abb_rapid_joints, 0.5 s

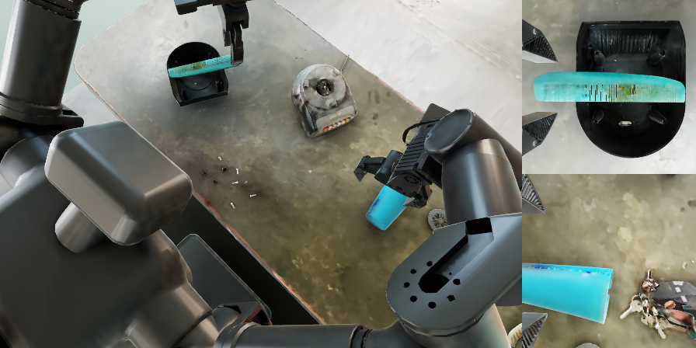R joints 39 -146 -30 -89 -157 56 -22, 470 -249 83, 9 2 -100, 21 -98 0, 103. L joints 48 167 28 -65 -63 -74 29, 491 265 95, -7 4 -100, 48 87 0, 59. Camera 94 -235 845, 26 26 -93, 70 -71 0
T_ROB_R: MoveAbsJ [39.1,-146.4,-30.0,-89.4,-156.5,56.3,-22.5], vmax, fine, tool0;
T_ROB_R: g_MoveTo 103.0;
T_ROB_L: MoveAbsJ [48.0,167.3,28.1,-64.8,-62.9,-73.8,28.7], vmax, fine, tool0;
T_ROB_L: g_MoveTo 58.9;

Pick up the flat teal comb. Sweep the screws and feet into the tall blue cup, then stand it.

T_ROB_R: MoveAbsJ [39.6,-146.4,-29.5,-88.0,-157.0,56.7,-22.4], vmax, fine, tool0;
T_ROB_L: MoveAbsJ [48.3,167.2,28.1,-64.8,-62.8,-73.6,28.5], vmax, fine, tool0;
T_ROB_L: g_MoveTo 57.6;
